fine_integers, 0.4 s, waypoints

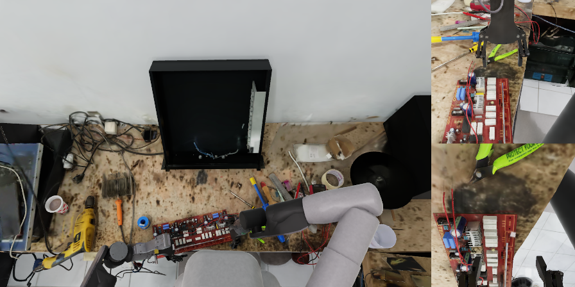R 227 -30 88, -6 28 -96, -98 -21 0, 69. L 187 158 95, 16 -76 -63, -98 -22 1, 69. Camera 70 26 1221, 45 0 -89, -1 -100 0
22670,-3033,8791,-22947,18458,3312,6931,18676,15756,9509,19001,-15230,8954,6928

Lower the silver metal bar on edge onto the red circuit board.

done
